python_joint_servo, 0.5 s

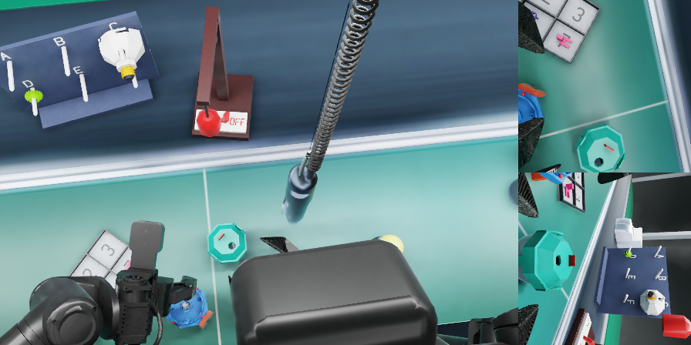R joints -3 -20 74 -59 -11 -43 -23, 255 72 55, 71 68 -17, 69 -72 1, 95. L joints 22 62 -21 -138 89 44 58, 215 215 110, 31 -5 -95, -22 -97 -2, 76. Camera 69 50 1217, 29 -3 -96, -11 -99 0
right.servo_j([-0.044, -0.352, 1.294, -1.035, -0.190, -0.747, -0.408])
right.gripper.move(0.095)
left.servo_j([0.378, 1.079, -0.364, -2.405, 1.559, 0.766, 1.019])
left.gripper.move(0.076)

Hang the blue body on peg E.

left.servo_j([0.428, 1.035, -0.386, -2.455, 1.569, 0.809, 1.085])
left.gripper.move(0.084)
